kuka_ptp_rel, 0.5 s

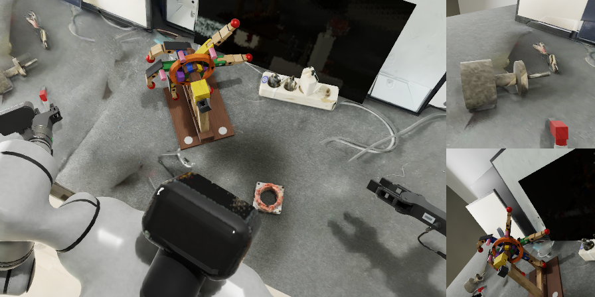R joints 15 73 -90 -64 130 88 -48, 340 -201 289, 23 90 -38, 60 -43 -67, 43. L joints 33 -119 79 83 16 -15 -53, 192 600 41, 51 63 -58, 78 -63 0, 34. Camera 2 -65 1013, 32 19 -93, 51 -86 0

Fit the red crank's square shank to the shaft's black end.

R: GRIP(43.0)
L: PTP_REL {A1 -6.83, A2 2.71, A3 -2.89, A4 -6.35, A5 -0.56, A6 -0.44, A7 -1.03}
L: GRIP(32.8)
